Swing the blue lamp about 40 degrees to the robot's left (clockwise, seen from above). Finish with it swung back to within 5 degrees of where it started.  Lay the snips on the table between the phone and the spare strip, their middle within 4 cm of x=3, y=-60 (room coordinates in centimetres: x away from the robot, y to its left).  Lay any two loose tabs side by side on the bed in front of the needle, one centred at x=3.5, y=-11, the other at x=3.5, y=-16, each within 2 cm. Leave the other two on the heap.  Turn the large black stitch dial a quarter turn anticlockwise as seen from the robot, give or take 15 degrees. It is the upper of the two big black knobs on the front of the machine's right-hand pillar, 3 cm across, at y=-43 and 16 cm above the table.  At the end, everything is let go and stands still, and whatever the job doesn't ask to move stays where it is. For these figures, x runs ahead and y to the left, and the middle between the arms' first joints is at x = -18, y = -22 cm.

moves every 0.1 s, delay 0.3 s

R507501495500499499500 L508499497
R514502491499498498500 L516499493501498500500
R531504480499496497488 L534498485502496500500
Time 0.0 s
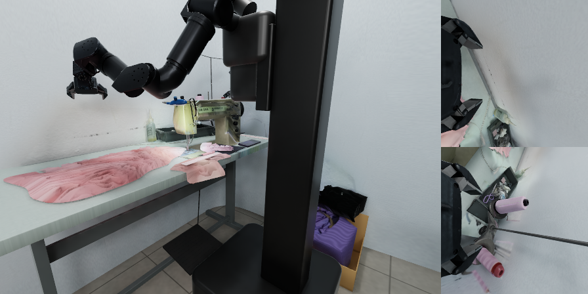C514 R504506647422559523527499596107e594489570 L349504495459557571588503547107e449489430

R544505472499494495488 L549498478502495501500
R554509466498493493480 L558498473501494501492
R557510464498492493486 L561499471502494501492
R556511462498492493482 L562498471502494501490
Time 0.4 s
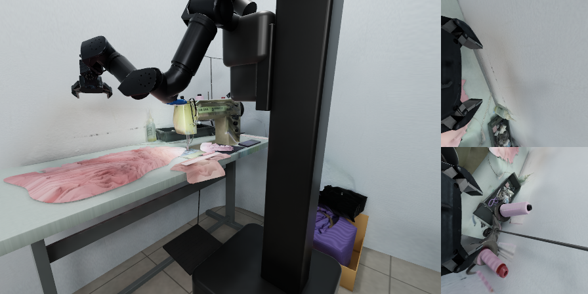C514 R514506639423562517521499598098e602487564 L361502490456555571586503551107e459494427

R555514459498492492488 L562499469502493500494
R550516455498490491484 L563498470502493500493
R546518452499489491489 L563498470502493500495
R540521449499487491486 L563498470501494501493e585487488
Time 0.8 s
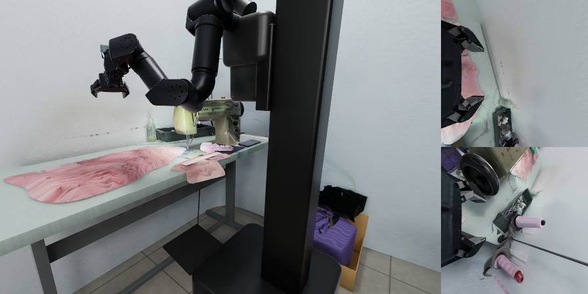C514 R535509625427568506508499600077e617481551 L386500480449552569581502558096e484500421

R536523445499486491491 L562498469501493501495e590467470
R532523445499485491488 L563499468501493500493
R530523447499486491492 L564501465499493499500
R521517460499490493493 L567506470498491498493e574354432
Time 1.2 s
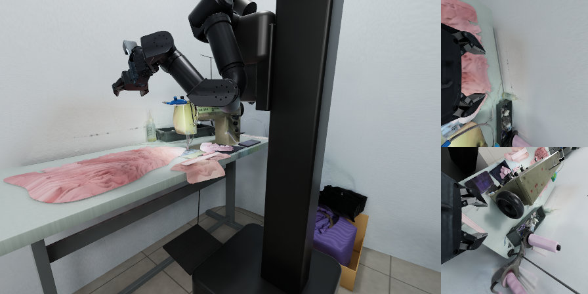C514 R550516605436576493488498599061e627472535 L411497471442547567576501565088e515492413

R514512472498494496500 L572509477499489497495e554341455
R507505487499497498500 L580512492501487496493e536353480
R503503495 L584513501501484495495e522378501
L582515512503483493493e513419512
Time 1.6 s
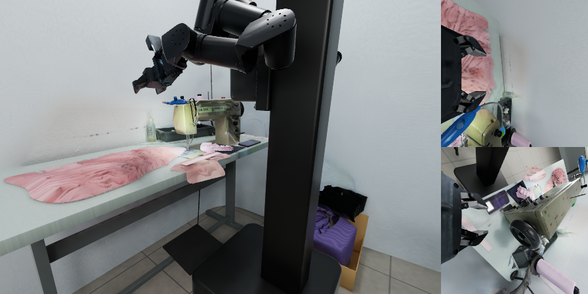C514 R559522590444582484472500596052e631465525 L431495463433543561569504572080e542456397

L572514518503484494500
L550510516503489496500
L532507511503492497500e496497496
Re503495501 L515504505501496499500e491503489
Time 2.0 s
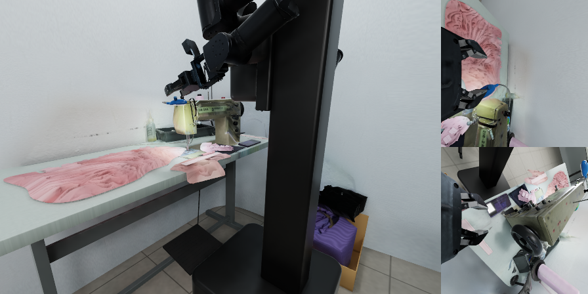C514 R560523589445582483472501596051e632463524 L459498466422542545551504586072e550423395

Re503495501 L507502505
hold
hold
hold
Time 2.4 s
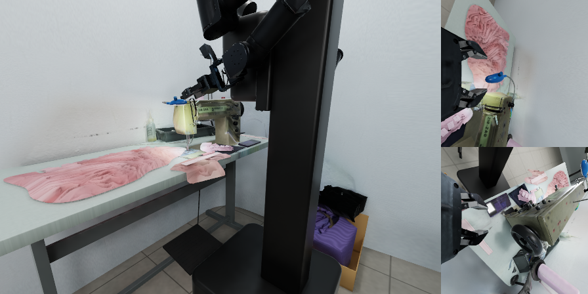C514 R560523589445582483472501596051e632463524 L467500469419543541545500589072e550420396

R497502493500498501500 L496502503
R493506485500497501500 L493504506
R486514467499493502495 L483506513501500500491e489535486
R480519452498490503495 L476509518501500500491e485551483
R477523442497489503493 L472506525502501502487
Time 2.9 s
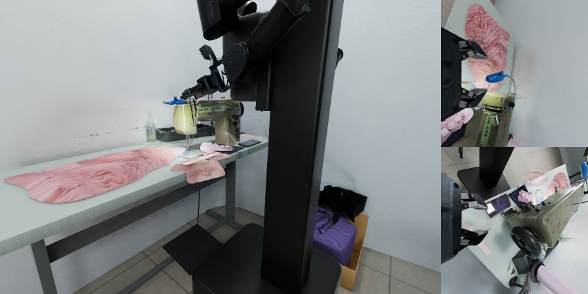C514 R558524586445582482470500595051e632462523 L466502470420544541546501589072e549425395

R475524439497488504500 L471507524501500502492
R471523440497488504495e503495501 L477504517501500501493e484546496
R468522442497490504500e501500507 L483500511e476533488
R463520444497490503500 L492498507501501502473
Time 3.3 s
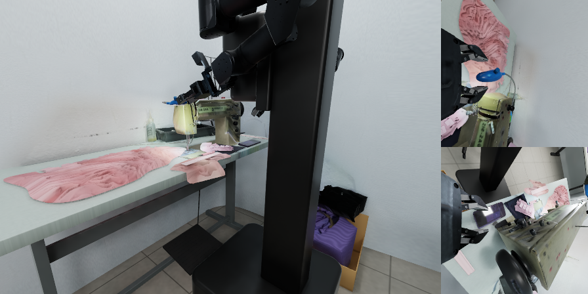C514 R549532566445579473455500589044e632461520 L457507477421545540546501589058e546441392

R459519446496491504500 L496498503501500501475
R452516451497493505500 L500500501500500500483e480506486
R450517453497495504500 L500500500500500500492e474506482
R446515454497495505500 L495500500500504501493
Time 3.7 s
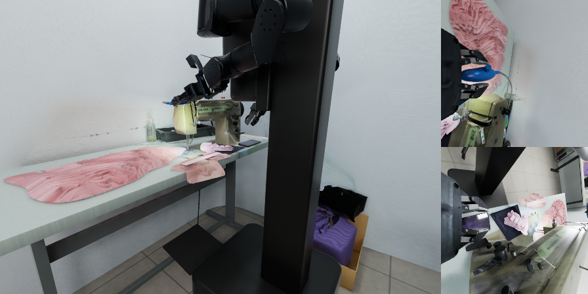C514 R536541544446576463443500582042e630464520 L453507480420544541545500589038e540451390

R445515455497495505500 L490500500500506501493
R445515456497495505500 L479500500499512500490e466503481
R445514456497495505500e465536504 L470500501499518500490e456504477
R448514458498496505500e465533507 L463499504499521502490
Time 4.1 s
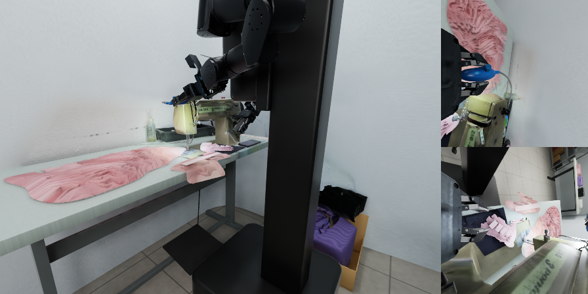C514 R517549525446572457437501578042e621477521 L451507480421543544549500587037e533453385

R451514460499495504500 L461499506499522502490
R464510471499496503500 L461499510499523501490
R474504482499498503500 L461499513499522501490
R488503493e492507513 L464499516500521501490
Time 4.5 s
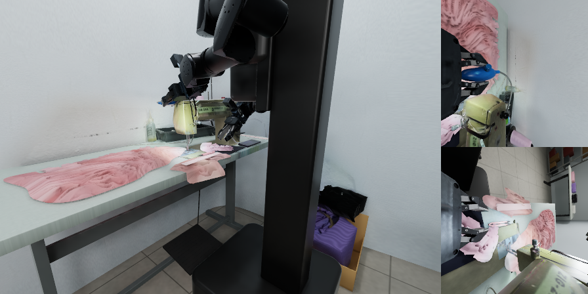C514 R498555508446568451433500574042e609489522 L438507481436543564570499571037e518455379

R495501497e498504517 L467499517500520501490
L476499514499514501490
L484499511499509501490
L491499507500504500490
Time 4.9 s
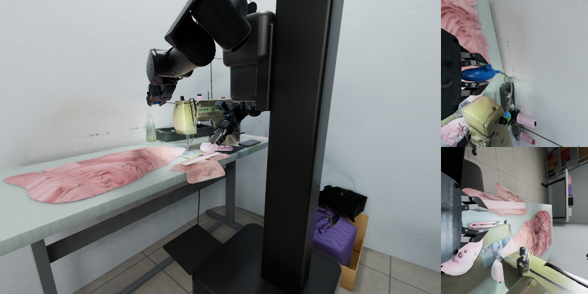C514 R492557503445566449432499573042e603494522 L425507486458543580589499546037e500460376

Re501500506 L496499504
Re501500506 L498499502500500500524
L498499502500500500524
L498499502500500501519
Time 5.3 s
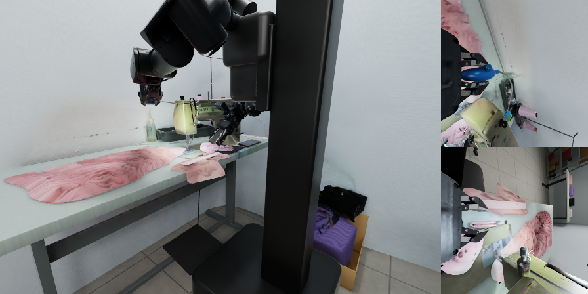C514 R492557503445566449432499573042e603494525 L421507488465543583592500539037e491462376

L498498503500500501505
L499499502
hold
hold
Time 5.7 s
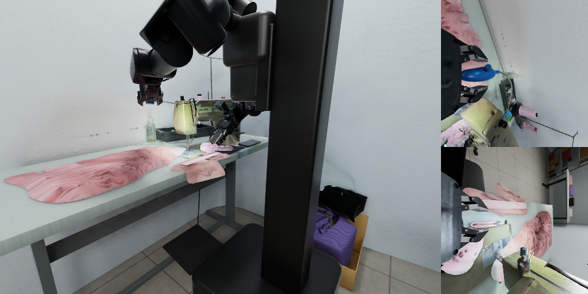C514 R492557503445566449431499573042e603494526 L421507488465543583592500539060e490462376

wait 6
R497502499
R493505497
R485512494
R478517492
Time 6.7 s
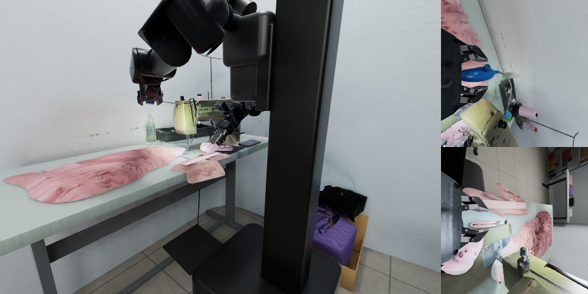C514 R491557503445567449431498573042e602495526 L421507488465543583592500539060e490461376

R478519492e476513511
R482519494e479511515
R491517499
R497512500
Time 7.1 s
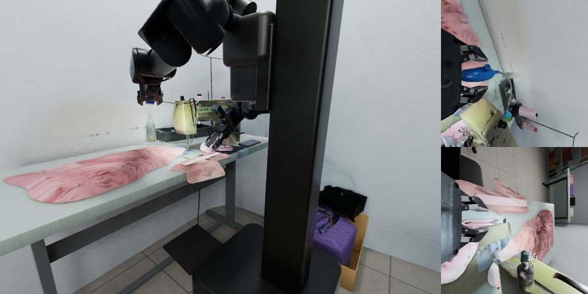C514 R485563500444566449432499573042e597498526 L421507488465543583592500539060e490461376

R499506500500500499460
R499502499500500499460e498501505
R499499499500500500471e498501505
R500499500500499500486
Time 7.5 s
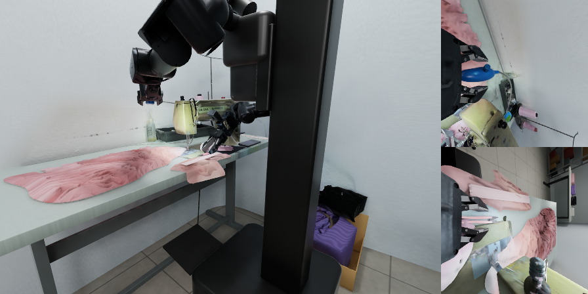C514 R483568500445567450431499573030e592500530 L421507488465543583592500539060e490461376

R500500500500500500486
R500500500500500500486
R501492500
R503484499
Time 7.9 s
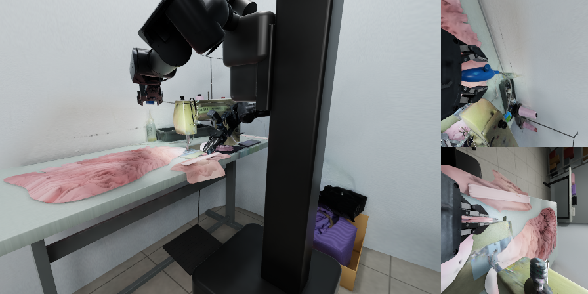C514 R482568500446567449431499573014e592500530 L421507488465543583592500539060e490461376

R509477500
R516475500
R514481500e516493509
R510488501e511495510
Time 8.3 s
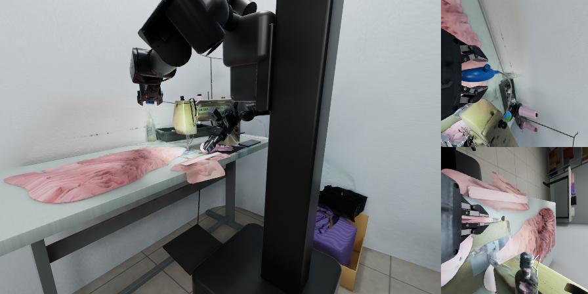C514 R483562500445567450431499573014e594499531 L421507488465543583592500539060e490461376

R505495500
R502498500
hold
hold
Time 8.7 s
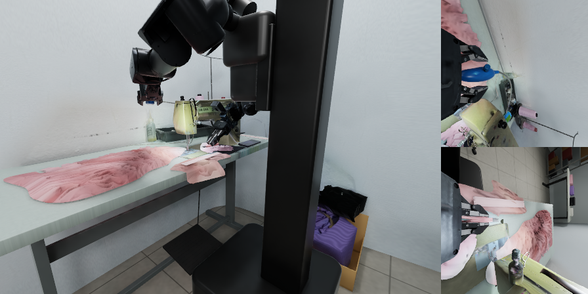C514 R487557500445567450431499573014e599497533 L421507488465543583592500539060e490461376

hold
R508500504
R515499509
R532497523500501500490
R545496533500502500490
R556498540
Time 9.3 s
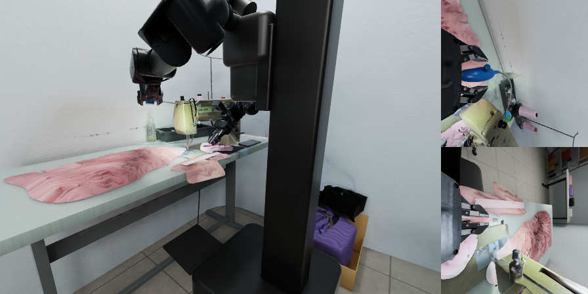C514 R490556501446567449431499572014e603494535 L421507488465543583592500539060e490461376

R560497541501502499490
R561497543501503499490
R562498543501504498490
R559499545501507497490
